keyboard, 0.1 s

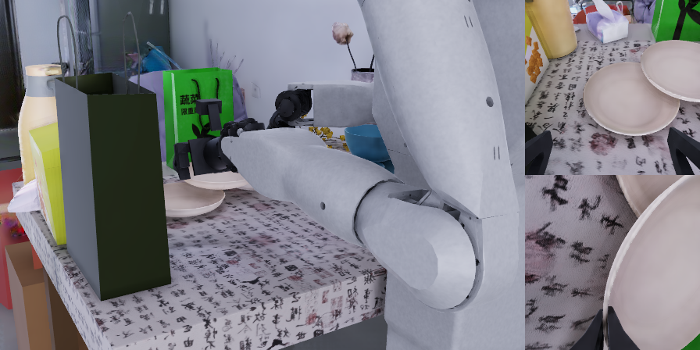R -18 406 1339, -42 87 25, -76 -49 42, 3. L -126 307 1116, -50 36 79, 85 2 53, 89. Camera 461, 0 29 96, 100 0 0

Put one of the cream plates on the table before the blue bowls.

R> d1 r6 s1 x3 L> x1
